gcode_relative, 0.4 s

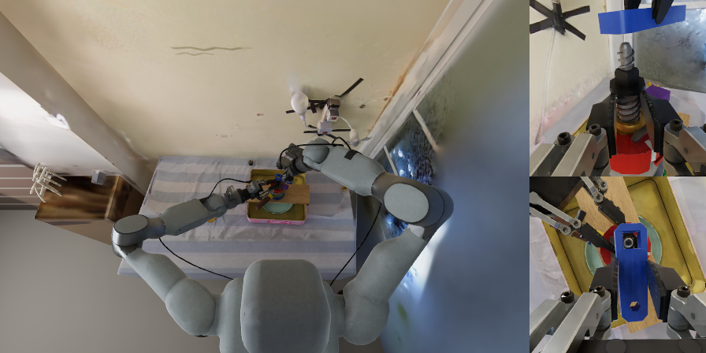R 513 -40 279, 15 30 -94, 91 -41 1, 25. L 519 -15 213, 42 -89 -17, -90 -43 0, 20. Camera 36 25 1293, 43 1 -90, 0 -100 -1

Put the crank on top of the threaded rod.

T1 G91 G1 X-0.3 Y0.9 Z-3.8 A0.0 B0.0 C0.0 S10.1
T2 G91 G1 X0.0 Y0.0 Z0.0 A0.0 B0.0 C0.0 S4.4
